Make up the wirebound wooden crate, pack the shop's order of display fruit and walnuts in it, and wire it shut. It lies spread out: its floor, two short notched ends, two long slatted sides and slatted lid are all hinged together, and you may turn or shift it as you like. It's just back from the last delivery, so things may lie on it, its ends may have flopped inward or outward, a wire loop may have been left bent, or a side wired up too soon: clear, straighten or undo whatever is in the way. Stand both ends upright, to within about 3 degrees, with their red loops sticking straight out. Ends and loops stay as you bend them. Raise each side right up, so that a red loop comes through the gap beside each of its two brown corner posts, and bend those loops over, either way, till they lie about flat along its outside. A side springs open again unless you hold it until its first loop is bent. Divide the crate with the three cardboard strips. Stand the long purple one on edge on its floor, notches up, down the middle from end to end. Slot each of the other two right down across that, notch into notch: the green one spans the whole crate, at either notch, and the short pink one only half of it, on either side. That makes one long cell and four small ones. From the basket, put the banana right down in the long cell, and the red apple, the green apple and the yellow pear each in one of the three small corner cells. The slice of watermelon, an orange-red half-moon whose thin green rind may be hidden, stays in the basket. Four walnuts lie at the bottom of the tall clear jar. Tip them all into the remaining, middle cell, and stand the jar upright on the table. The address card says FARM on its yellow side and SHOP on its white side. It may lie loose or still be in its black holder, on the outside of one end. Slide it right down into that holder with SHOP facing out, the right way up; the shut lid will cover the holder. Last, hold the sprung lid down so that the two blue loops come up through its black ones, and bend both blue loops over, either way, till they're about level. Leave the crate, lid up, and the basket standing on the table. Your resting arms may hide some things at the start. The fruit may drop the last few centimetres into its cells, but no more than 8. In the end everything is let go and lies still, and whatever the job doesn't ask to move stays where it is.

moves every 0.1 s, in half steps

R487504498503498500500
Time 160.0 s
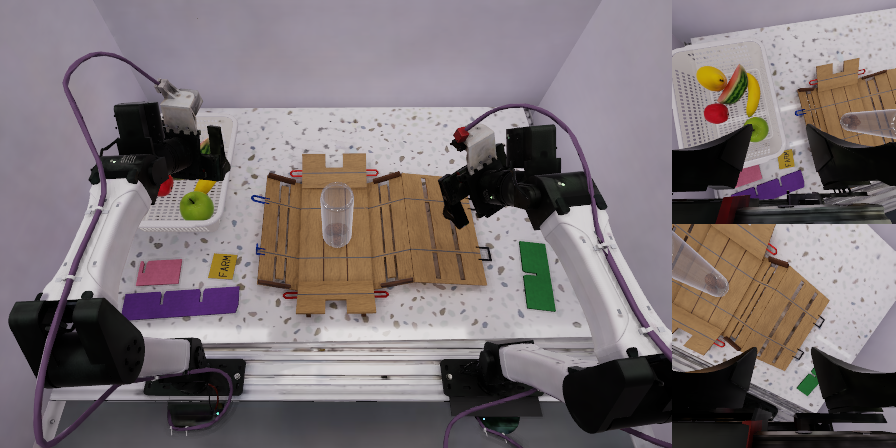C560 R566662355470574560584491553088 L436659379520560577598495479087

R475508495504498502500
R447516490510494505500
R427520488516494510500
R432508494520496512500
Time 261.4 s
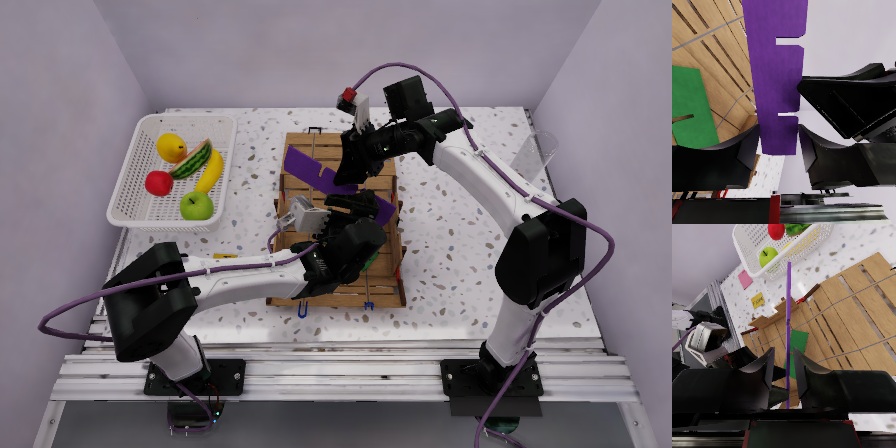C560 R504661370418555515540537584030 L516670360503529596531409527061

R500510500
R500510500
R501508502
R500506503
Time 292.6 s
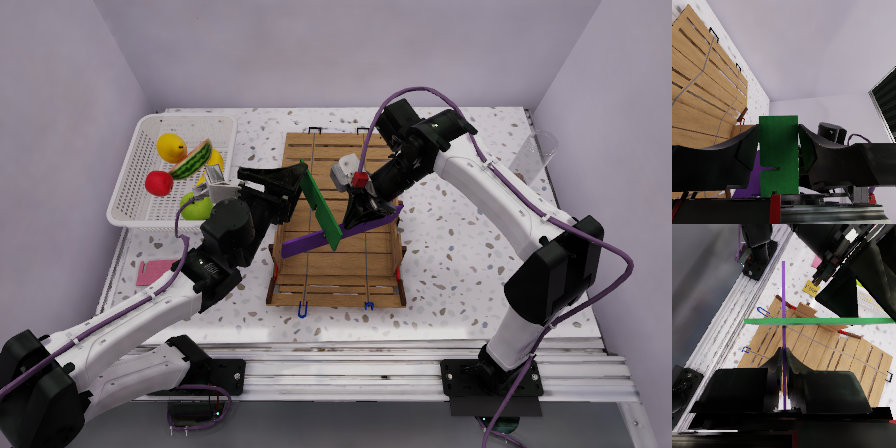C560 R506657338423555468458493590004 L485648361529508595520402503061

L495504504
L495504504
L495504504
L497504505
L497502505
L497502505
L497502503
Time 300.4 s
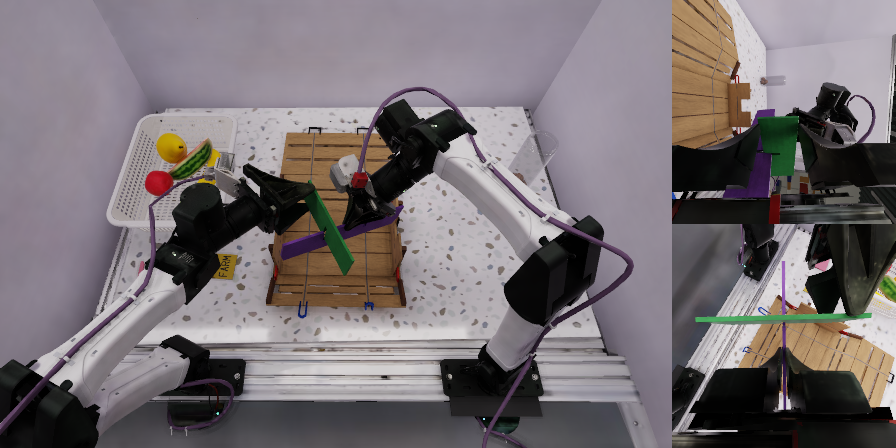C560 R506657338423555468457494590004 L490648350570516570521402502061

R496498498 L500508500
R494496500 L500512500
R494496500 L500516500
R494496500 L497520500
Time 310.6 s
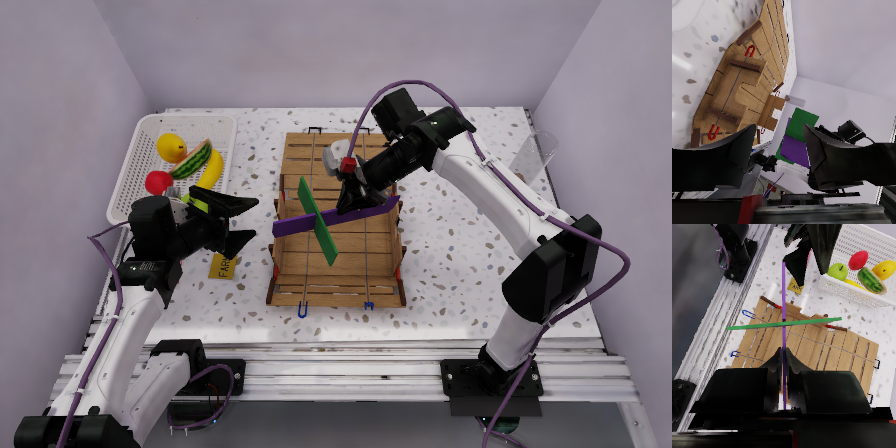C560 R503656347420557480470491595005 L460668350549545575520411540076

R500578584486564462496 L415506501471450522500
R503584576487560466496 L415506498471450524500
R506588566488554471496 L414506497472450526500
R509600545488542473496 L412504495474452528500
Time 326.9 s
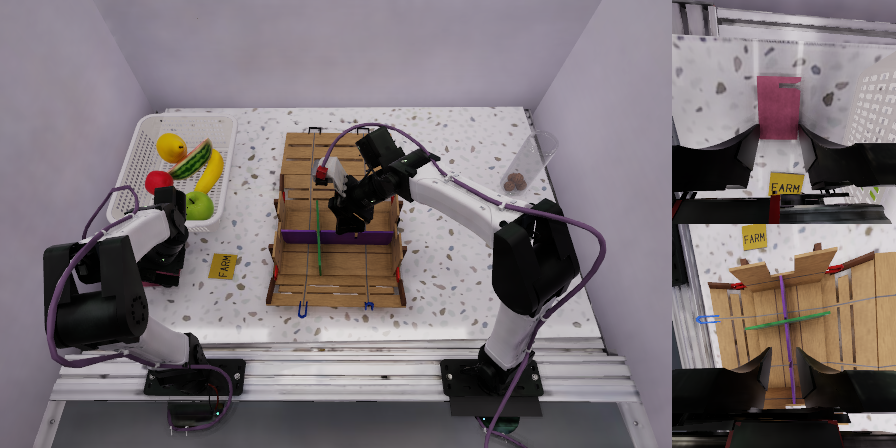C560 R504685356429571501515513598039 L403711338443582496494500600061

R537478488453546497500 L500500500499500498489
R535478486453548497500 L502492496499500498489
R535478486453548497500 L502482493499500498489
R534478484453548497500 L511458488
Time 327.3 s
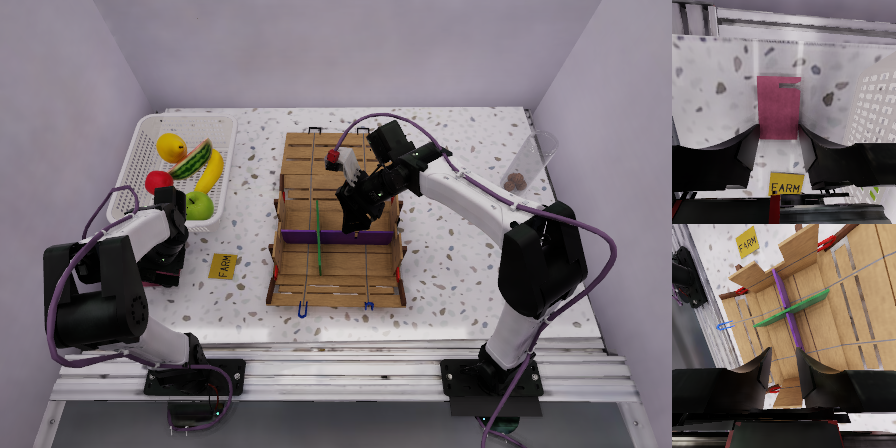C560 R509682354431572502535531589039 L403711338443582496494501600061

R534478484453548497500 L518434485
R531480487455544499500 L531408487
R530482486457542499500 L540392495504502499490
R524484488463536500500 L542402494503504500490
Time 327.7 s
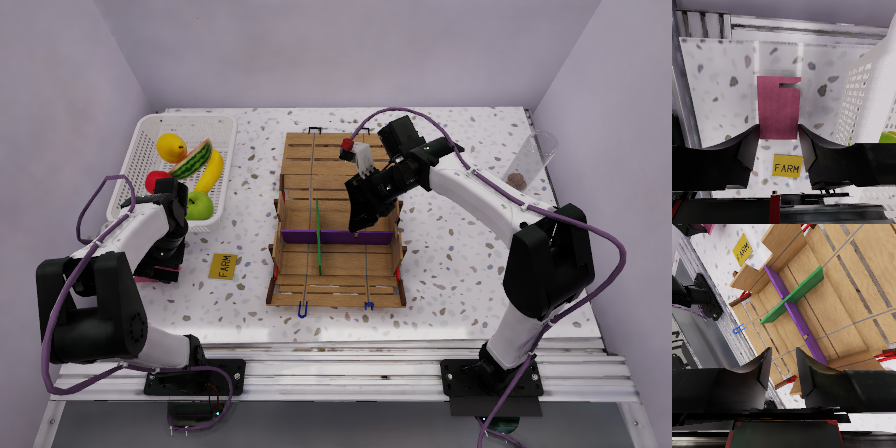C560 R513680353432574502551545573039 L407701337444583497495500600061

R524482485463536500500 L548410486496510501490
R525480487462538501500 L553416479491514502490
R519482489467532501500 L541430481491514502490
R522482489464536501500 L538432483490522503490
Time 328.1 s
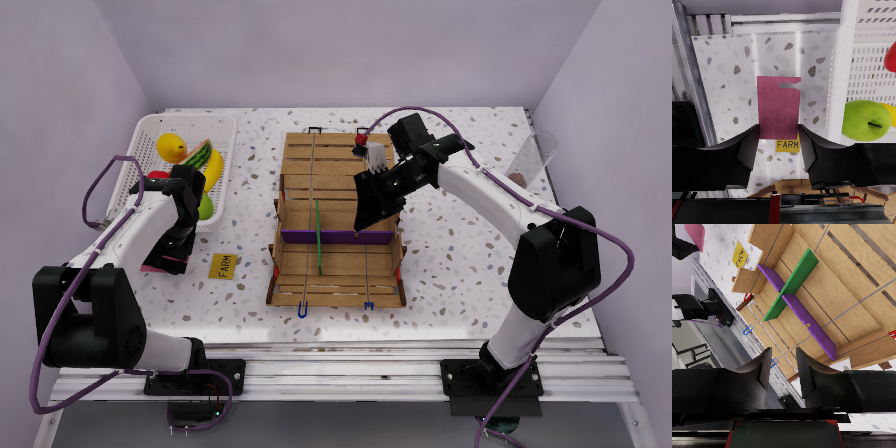C560 R517678352434575503562553557039 L415692338443583500503502600061

R522480486463538502500 L534436482488530505490
R527478485457542502500 L540434485485542507490
R530476483456544503500 L543434490484550509490
R529478481453546503500 L539436488482554510490
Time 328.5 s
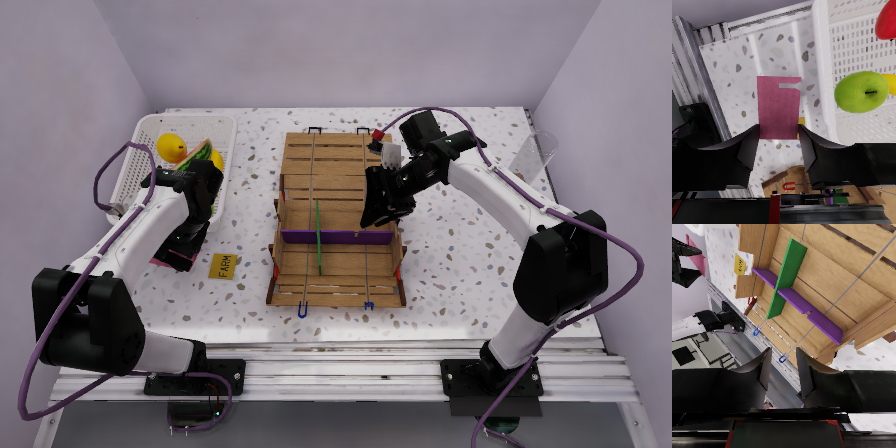C560 R521675351435576504571560536039 L422686338442581506521508597061

R527480480451546504500 L538436486481554511490
R528482477450546503500 L537438485482556513490
R529484476449546504500 L538438486482556513490
R528486474449546504500 L535440486480556514490
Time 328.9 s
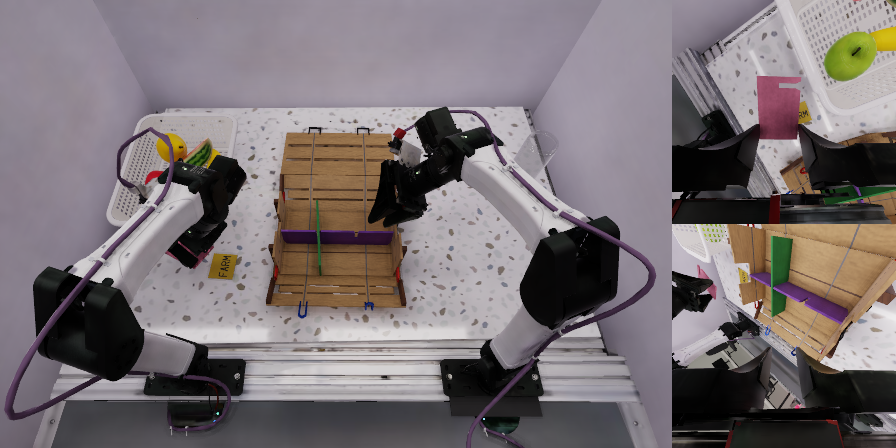C560 R525672350435576505576564510039 L429680337441580514545518587061

R528486471449548504500 L535440489482556515490
R528488471446548504500 L535442489480556517490
R530490470446548504500 L535446489479556518490
R528492471446546504500 L535450489479556518490
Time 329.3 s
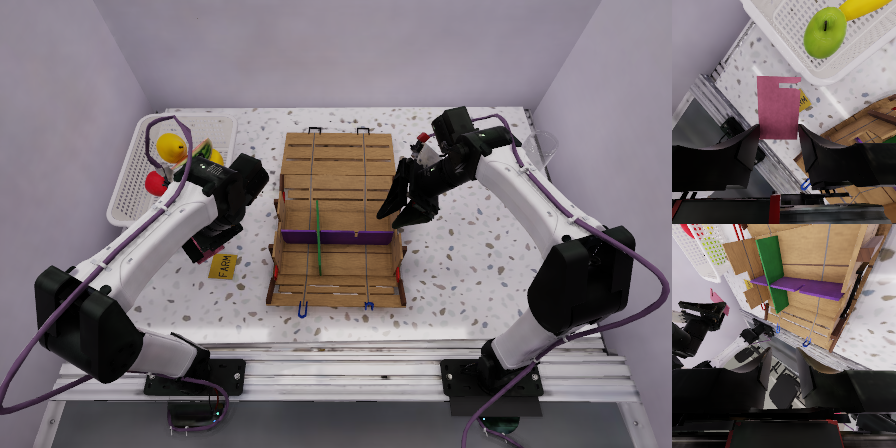C560 R529668348435576505574564482039 L437674337442578525566526571061

R528494471444546505500 L533452490478554521490
R527494470444546505500 L533452490480554522490
R528492471444548505500 L535452492480554522490
R528492471444548505500 L535452492481556524490
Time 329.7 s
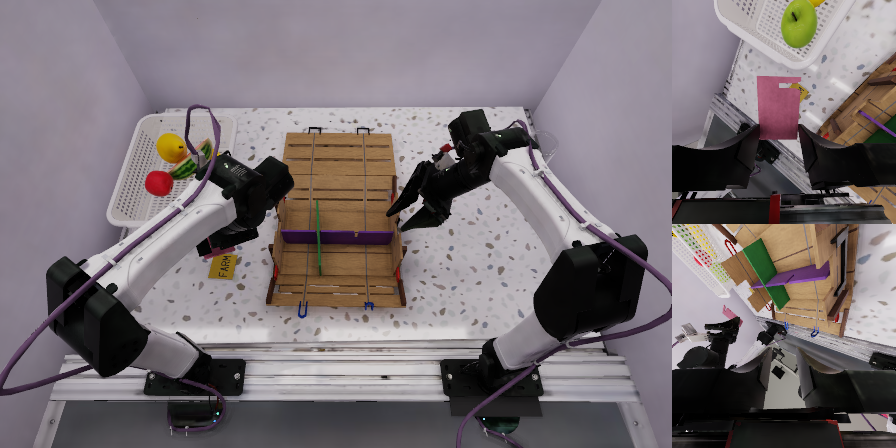C560 R534666346436576505567559455039 L444670337444576533579538549061

R526490472444548505500 L533452493481554524490
R526492472445548507500 L533454493484556524490
R525494471444548508500 L535454494484554524490
R525494471444548508500 L535456494485556526490
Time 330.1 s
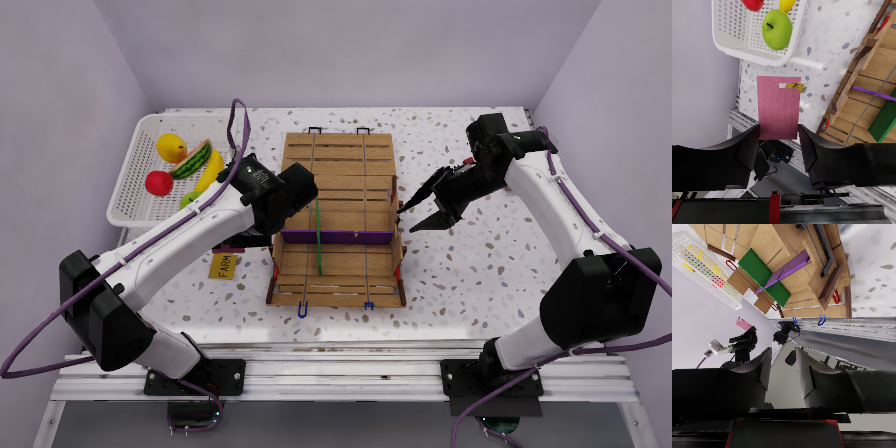C560 R538663344436576505553550432039 L451666337447573542585548524061

R526492472444548508500 L536456496487556524490
R525492474444546508500 L537458498488556526490
R525492474441546508500 L537458498488554526490
R524492472441546508500 L538458499489554527490
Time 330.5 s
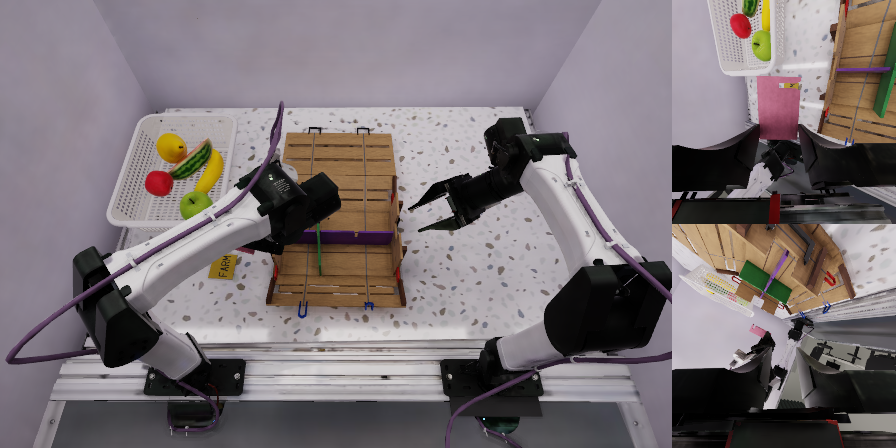C560 R543661343435576505536537414039 L459662336452571551582557499061

R525492471441548508500 L538460499489554530490
R522492474445544509500 L538460499489554530490
R519494473448542510500 L540460501490554532490
R512500477455532509500 L540462501490552532490
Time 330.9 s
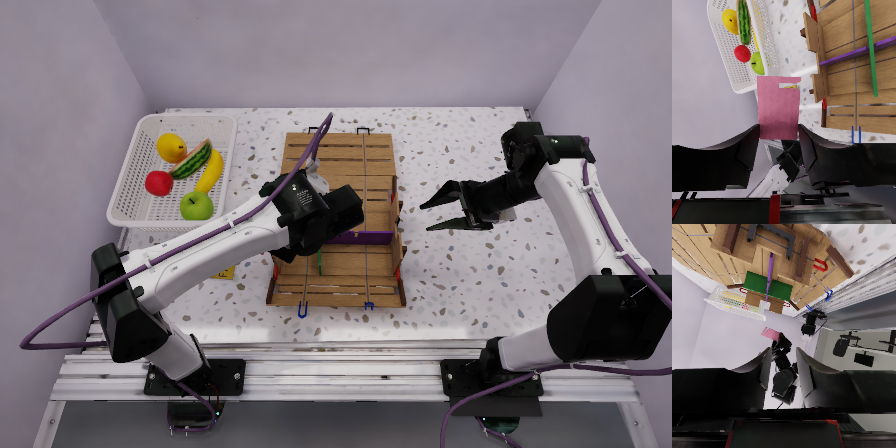C560 R547658341435576505518522404039 L466660336457568559571566476061

R508504478461526509500 L537464500490552535490
R503506482470516507500 L538464502491550536490
R500508484475512508500 L538464502491550536490
R500508487480508507500 L538464502491550536490
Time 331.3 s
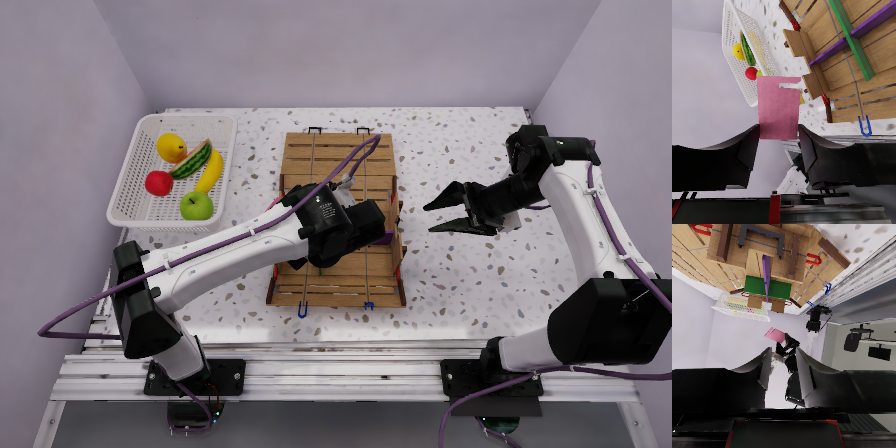C560 R548657340435576504512516402039 L474658336461565565552574457061

R498508488481506505500 L540466501493550538490
R498510488481506505500 L541468502494550536490
R498508488481506505500 L544468502494552536490
R499510490482506507500 L545470504497552537490
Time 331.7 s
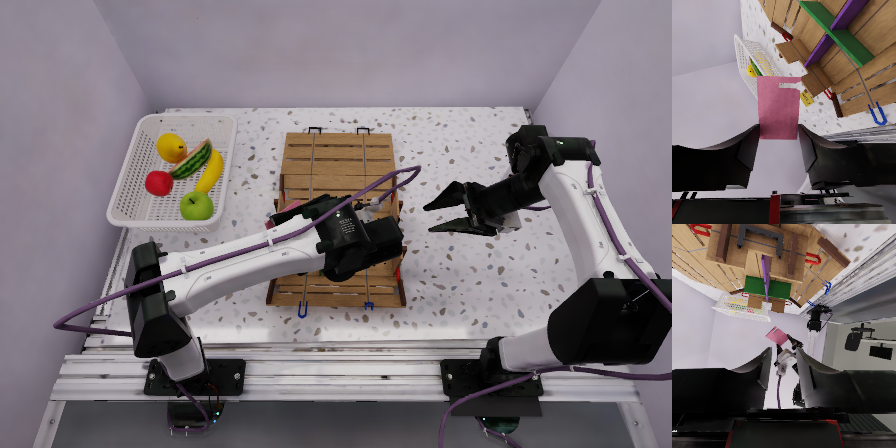C560 R547657340435576504511515402039 L480656335466562570526578443061

R499510490482506507500 L549470506497552534490
R499510490484506506500 L555472506499552533490
R498510488484506506500 L558474506500550531490
R498510488484506506500 L560474507501550533490
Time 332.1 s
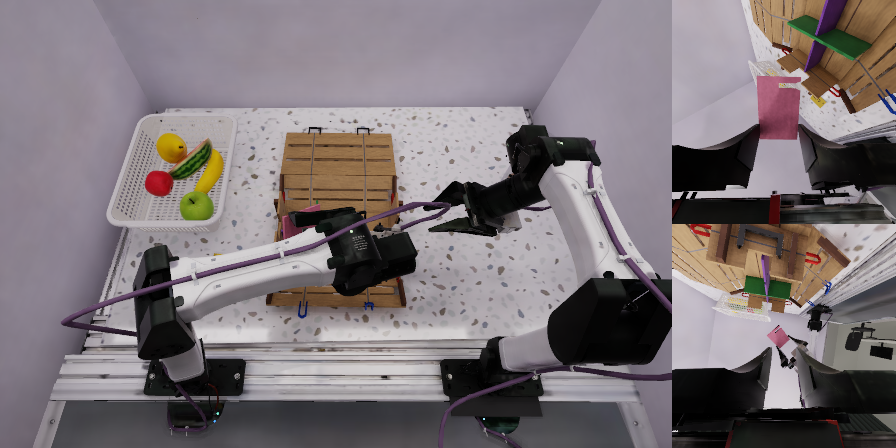C560 R548657340435576504511515402039 L486655335473560576499578438061

R498510488484504506500 L560476507503550531490
R499510490484504506500 L560476507504552533490
R499510490484504506500 L562478505504552533490
R499510490484504506500 L559484505506550535490
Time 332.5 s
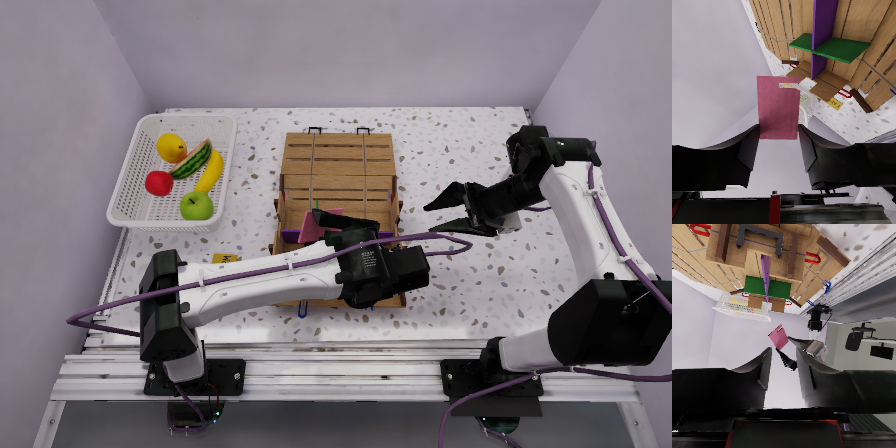C560 R548657340435576504511515402039 L494654336481557580476577440061

R498510491484504506500 L558488504505550537490
R498510491484504506500 L559490502505550537490
R498510491484504506500 L559490502508550538490
R499510490484504506500 L562490503510550536490
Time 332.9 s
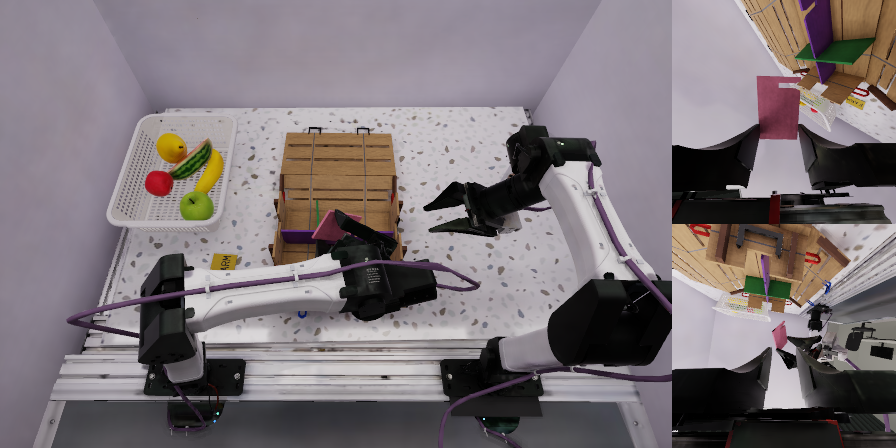C560 R548657340435576504511515402039 L502655336490554584450570449061

R499510490484504506500 L564492501510548536490
R498510491484504506500 L564488501511548535490
R499510493485504504500 L565486500513548534490
R494514492485504504500 L562488500514546532490
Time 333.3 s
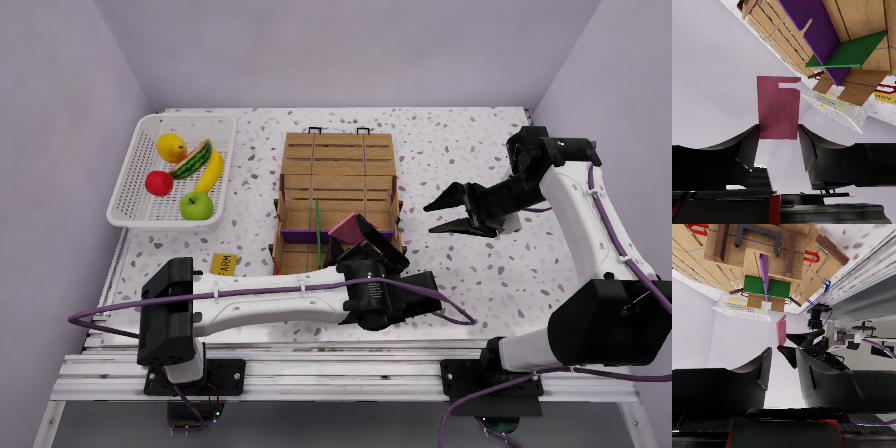C560 R547657339434575504510514402039 L511658336500550586425557466061

R489516493485504504500 L557484499513542528490
R486516493485504504500 L551478499512536521490
R482516494488504505500 L543474498511530517490
R479514497491502505500 L534474497510526512490
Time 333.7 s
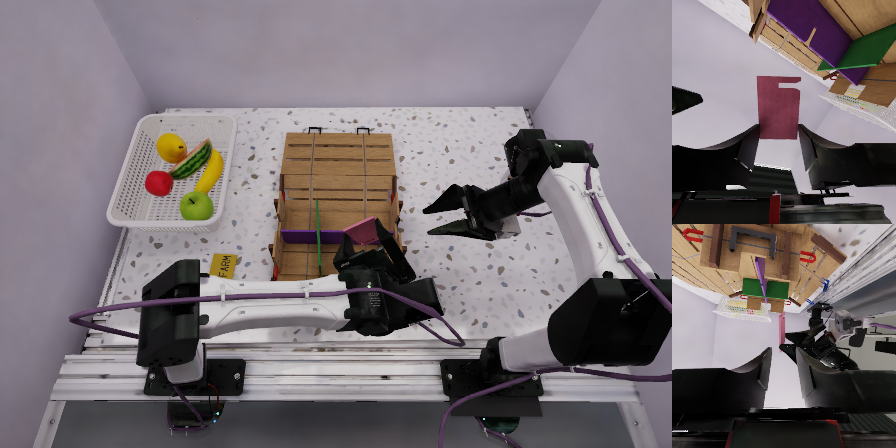C560 R547659339434575502508510401039 L517660337507548587414547481061

R476514497493502504500 L529474497509522508490
R477512498495502504500 L525476495508520506490
R477512498495502504500 L523472496507518505490
R479514497494502502500 L522472495507518502490
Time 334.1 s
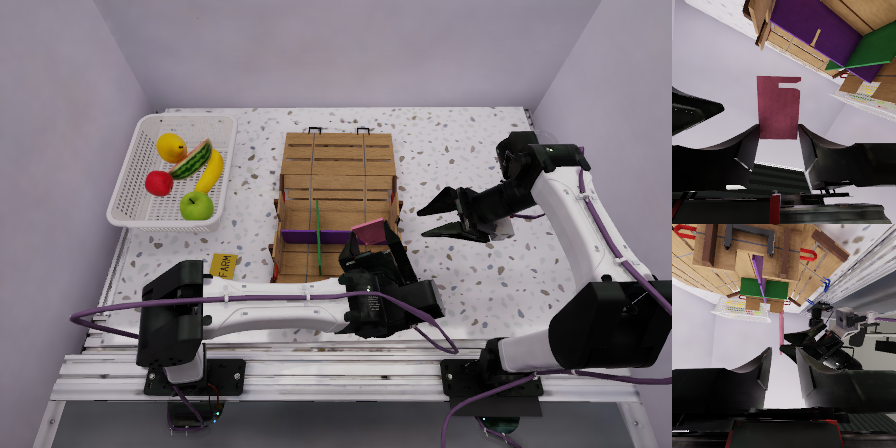C560 R544660339434575502508510401039 L521661337510547588409540489061

R483512499493502504500 L516472494506514500490
R487510498493502504500 L510472494505510496490
R492510499494502502500 L508468494502508493490
R492508496494500502500 L505468493502506490490
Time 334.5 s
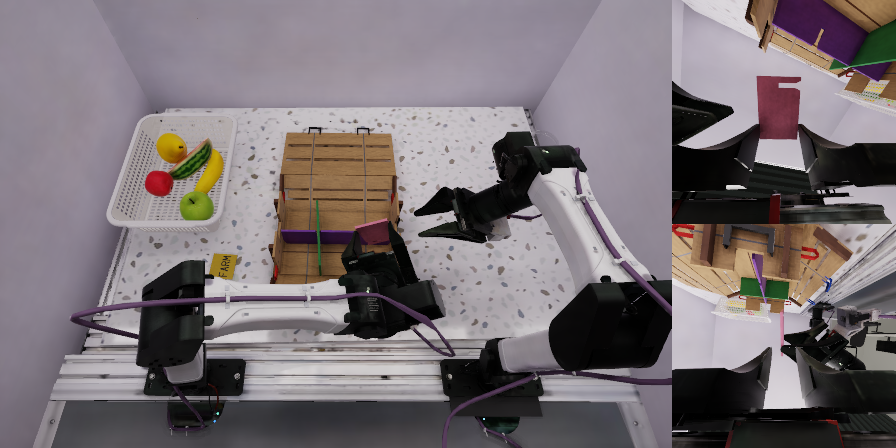C560 R543660339434575502508510401039 L522661337512546588408538493061

R492508496494500502500 L502470493501506492490
R493508495494500502500 L502470493501504492490
R493508495494500502500 L501470492501504492490
R493508495494500502500 L501470492501504492490
R493508495494500502500 L501470492501504492490
R493508495494500502500 L500470494501504492490
R493508495493500504500 L500470494501504492490
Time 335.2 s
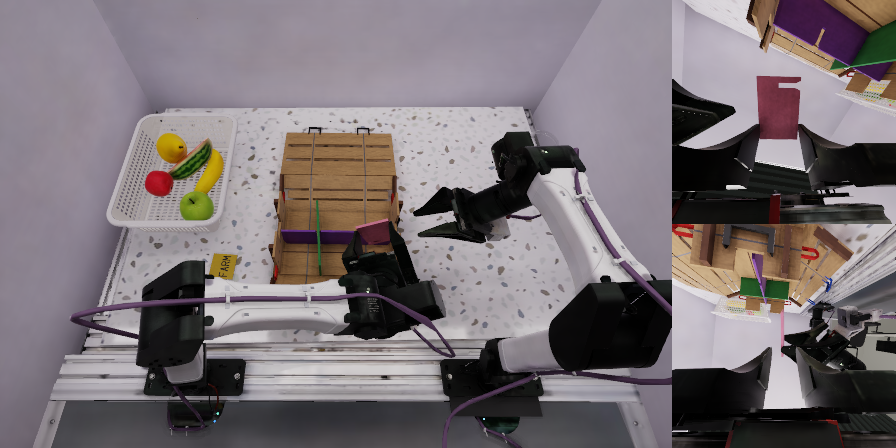C560 R543660339434575502508509401039 L522661337512546588408538493061

R495506497494500502500 L500470494501504492490
R496504498 L500470494501504492490
R496504498 L500470494501504492490
R496504498 L500472494501504492490
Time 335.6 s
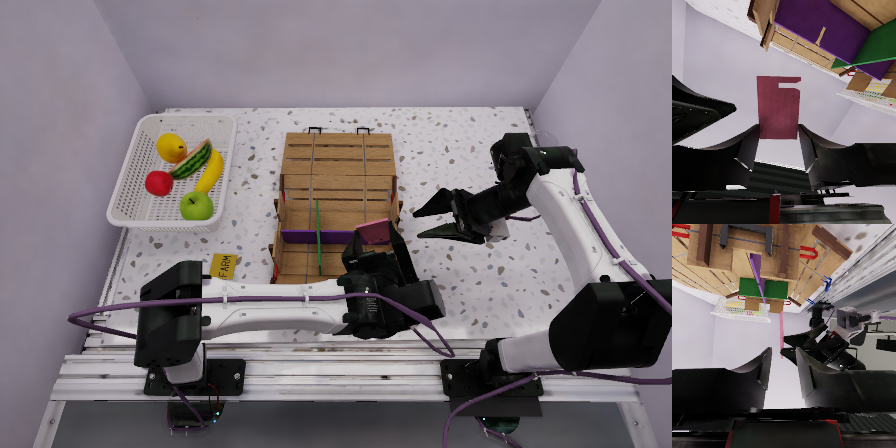C560 R543661338434575501508509401039 L522660337513545588408539494061

R497504500 L500476494501504492490
R499504498 L502488496
R499504498 L503500497
R499504498 L503506497
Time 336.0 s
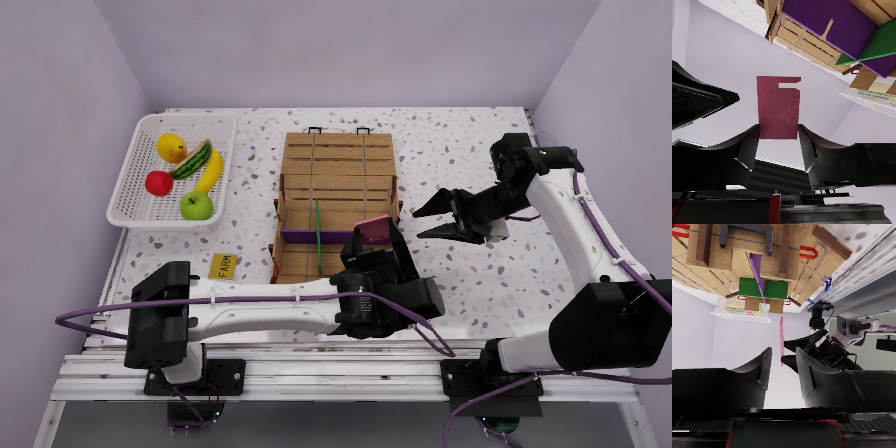C560 R543661338434575501508509401039 L522657336515544588409542495061

R499504498 L503506497
R499504498 L503506497
R499504498 L502506499
L502506499
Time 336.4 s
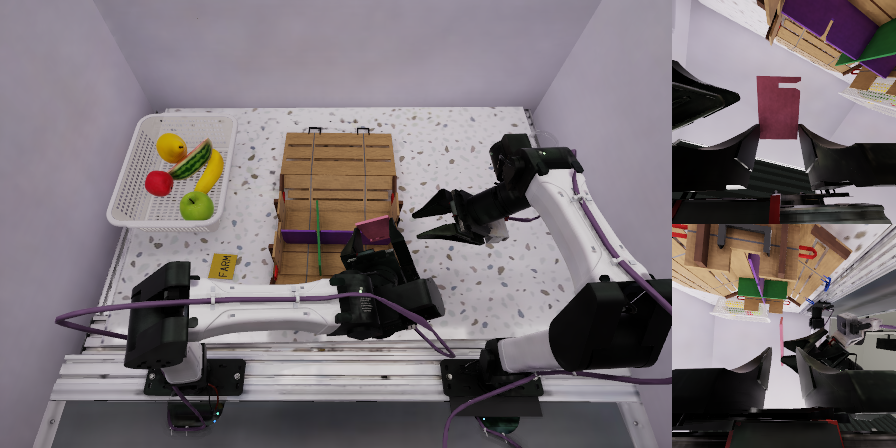C560 R543661338433575501508508401039 L522657336516544588409542495061

L502506499
L503504500
L503504500
R496504501 L502504499
R493504504 L502504499
R483508504 L503504500
R475510505501498502500 L502504499
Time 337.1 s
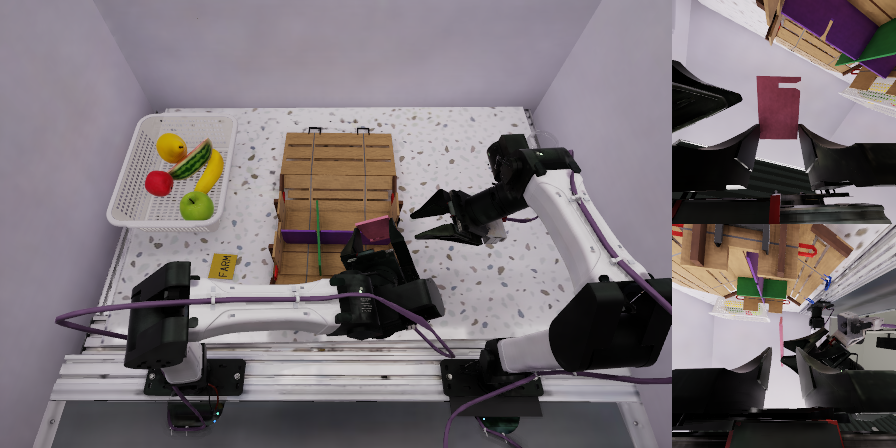C560 R541661338433574500508507401039 L522657336515544588409541495061

R467514507 L502504499
R465516508 L503504500
R473510512 L502504499
R476510512503502500491 L502504499
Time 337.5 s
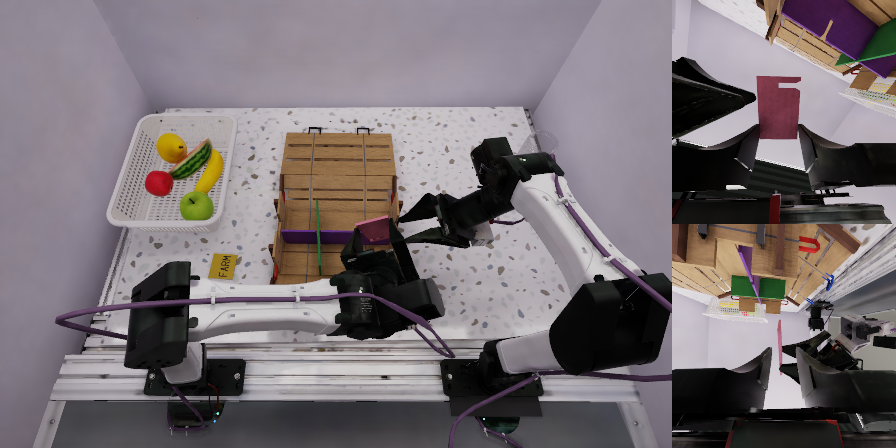C560 R536664338433574498510507401038 L522657336515544588409541495061

R481508511503502500491 L502504499
R480510507503502500492 L503504500
R482508507 L502504499
R484506509 L502504499
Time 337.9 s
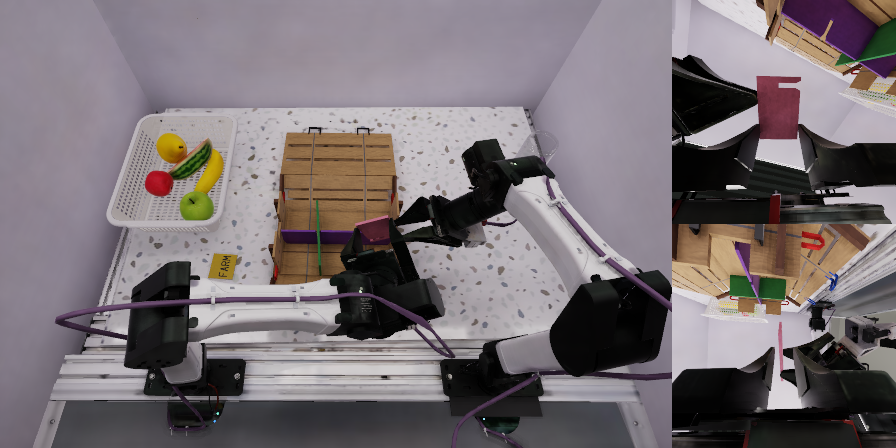C560 R534665338432574498510506401030 L522657336515544588409541495061

R484504509 L502504499
R484506506 L503504500
R488506505 L502504499
R492502506 L502504499
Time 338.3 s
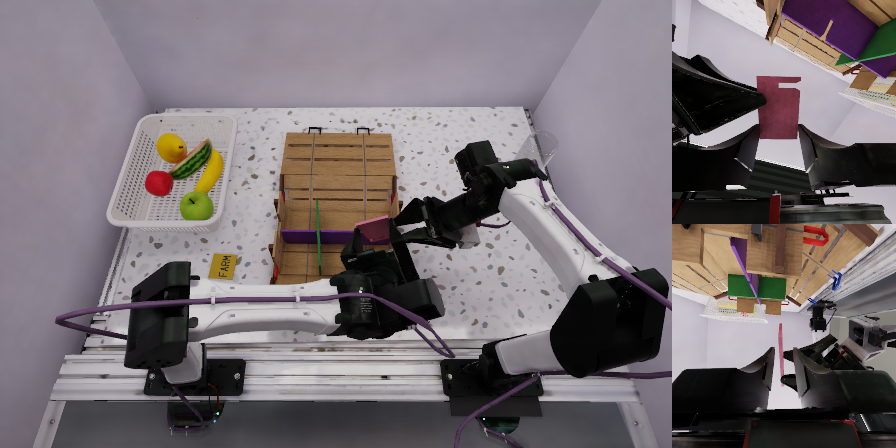C560 R531666338432573498510506401030 L522657336516544588409541495061

R498500507 L502504499
R500498506 L502504499
R500500506506500498470 L503504500
R501498504505500496470 L501504502
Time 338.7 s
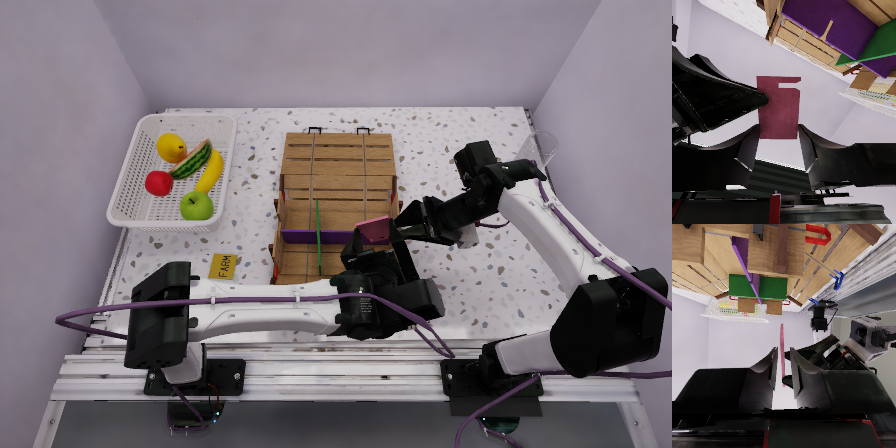C560 R531666338432573499509506401012 L522657336516544588409542495061

R501498504505500496480 L501504502
L501504502
L501504502
L501504502
hold
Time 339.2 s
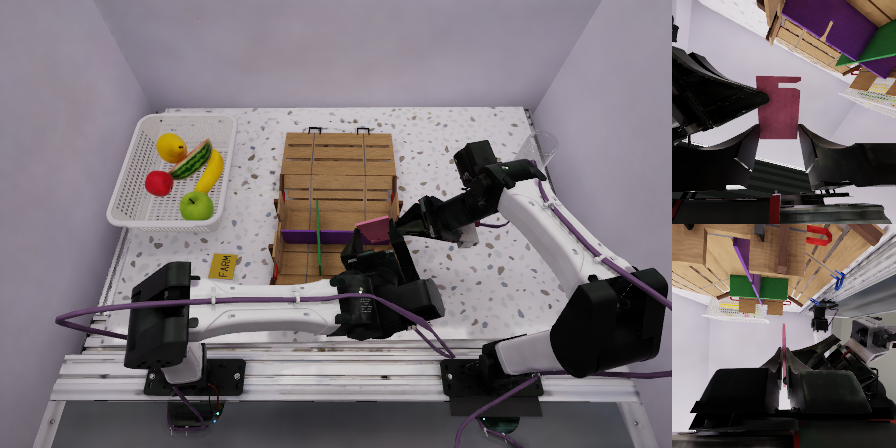C560 R531667339432573499508506401004 L522657336516544588409542495061

hold
hold
hold
hold
hold
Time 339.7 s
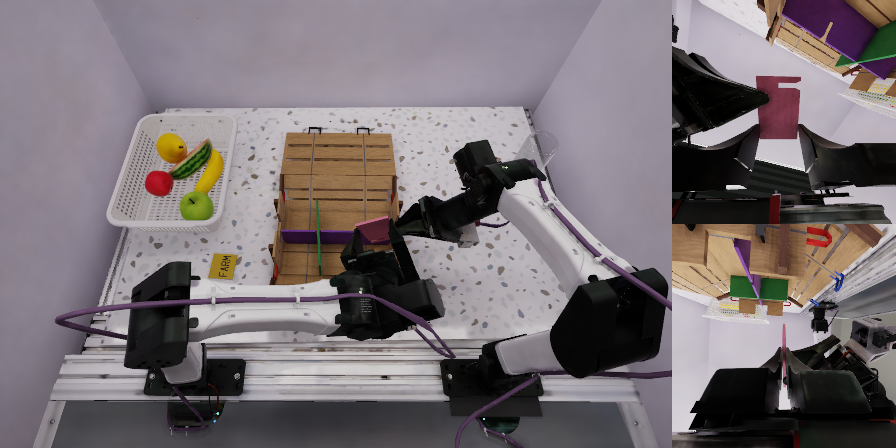C560 R531667339433574499509507401004 L522657336516544588409542495061

hold
hold
hold
hold
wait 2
